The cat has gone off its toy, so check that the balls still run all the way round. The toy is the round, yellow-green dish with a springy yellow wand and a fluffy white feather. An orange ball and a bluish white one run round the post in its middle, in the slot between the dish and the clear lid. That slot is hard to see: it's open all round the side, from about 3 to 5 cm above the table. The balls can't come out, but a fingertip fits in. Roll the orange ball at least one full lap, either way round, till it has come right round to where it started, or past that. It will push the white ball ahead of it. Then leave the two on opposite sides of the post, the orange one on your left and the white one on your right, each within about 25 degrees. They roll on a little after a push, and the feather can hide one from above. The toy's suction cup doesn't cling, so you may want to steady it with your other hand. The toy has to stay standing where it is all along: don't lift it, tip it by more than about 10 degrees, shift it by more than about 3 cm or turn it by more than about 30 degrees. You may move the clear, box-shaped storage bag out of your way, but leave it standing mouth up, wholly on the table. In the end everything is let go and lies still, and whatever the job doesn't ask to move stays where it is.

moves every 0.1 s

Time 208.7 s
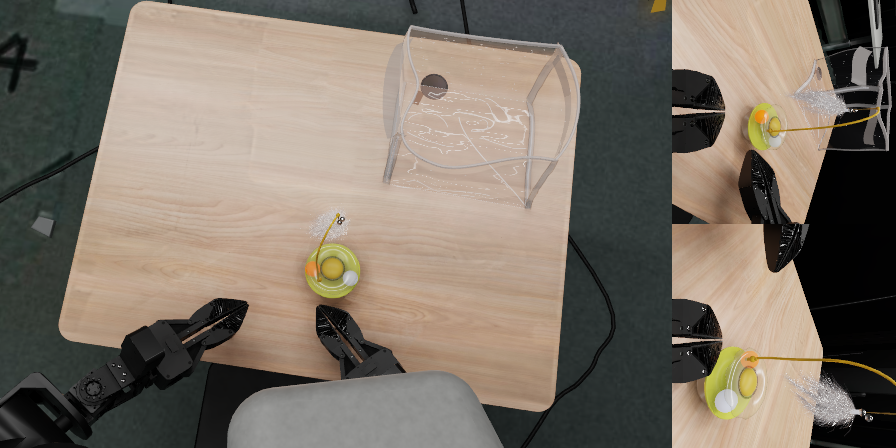C578 R494786280443534575581506559000e578714179 L467776278572544553559500419000e385688194

hold
hold
R502495491
R504491483 L500499500
R507488472499500500532 L500498500500500500532
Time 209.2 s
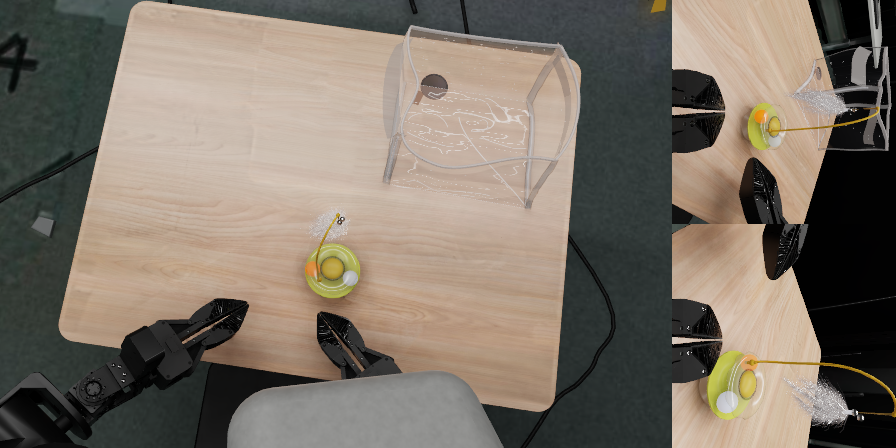C578 R494784277443533575581506559000e579713177 L467776278572544553559500419000e385688194

R508486467499500500532 L499498500500500500532
R508485465500499500540 L499498500500500500540
R508485466500499500540 L499498500500500500540
R506488471499500500540 L500498500500500500540
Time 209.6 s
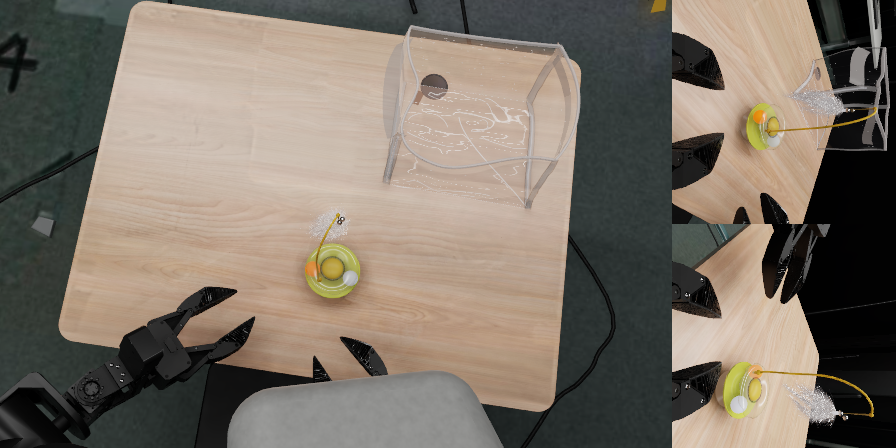C578 R498777263443534575580506559051e586706168 L467775278573544553559500419051e384688194

R504490476499500500540e507486483 L500499500500500500540
R502494487500500500534e502492489 L500500500500500500534
R502498496500500500522 L500500500500500500522
R502500500500500500511 L500500500500500500511
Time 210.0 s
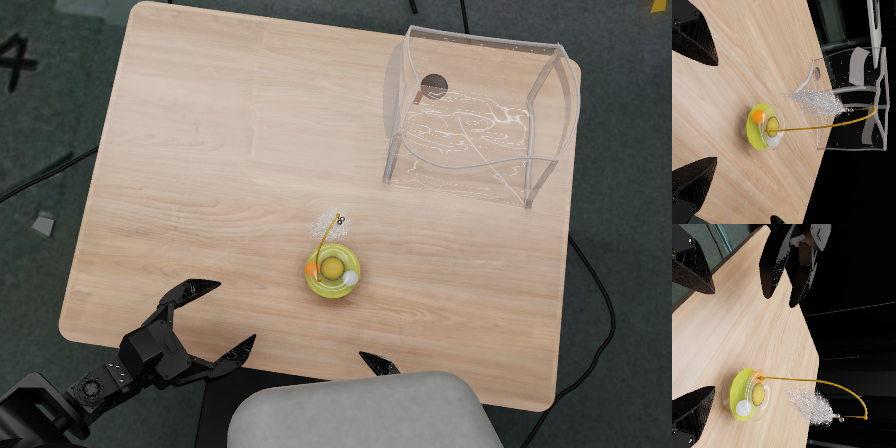C578 R498775258442534574580507559089e588703164 L467775278573544553559500419089e384687194

hold
hold
hold
hold
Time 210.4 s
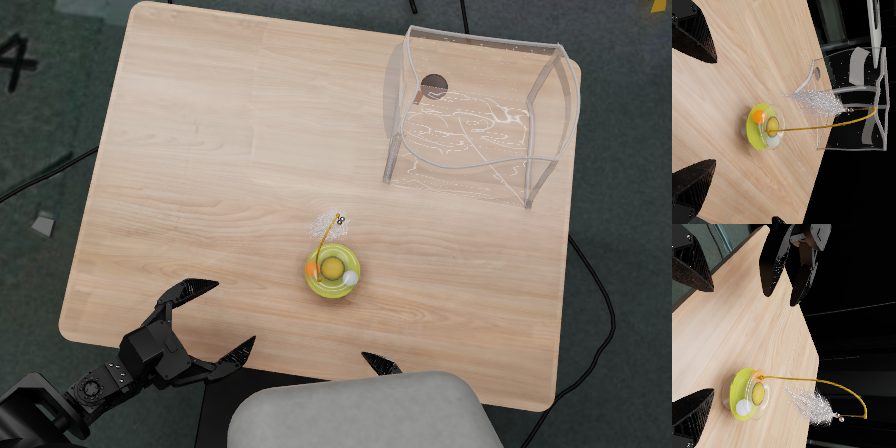C578 R498775258442534574580507559093e588703164 L467775278573544553559500419093e384687194

hold
hold
hold
hold
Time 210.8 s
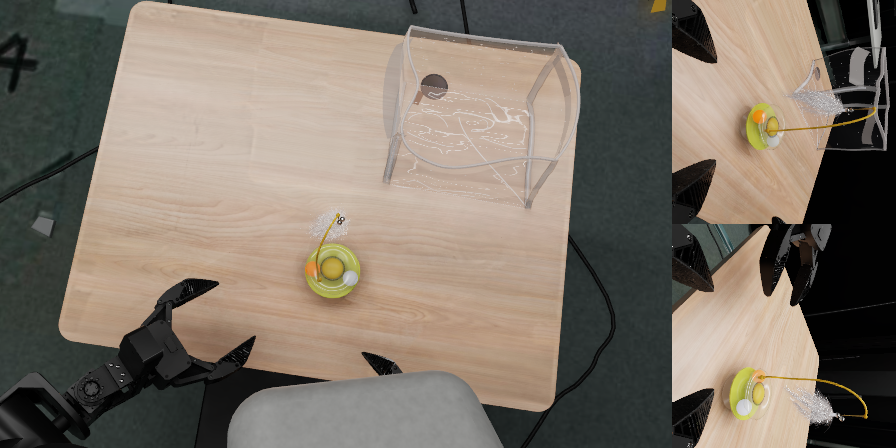C578 R498775258442534574580507559093e588703164 L467775278573544553559500419093e384687194

hold
hold
hold
hold
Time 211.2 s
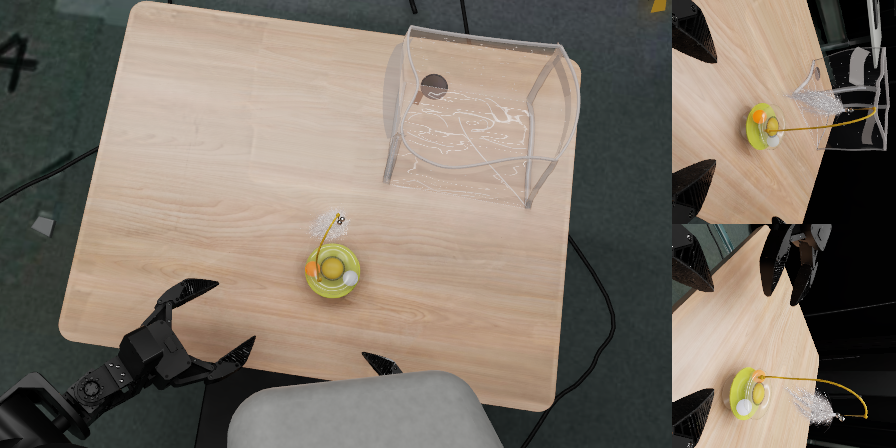C578 R498775258442534574580507559093e588703164 L467775278573544553559500419093e384687194

done
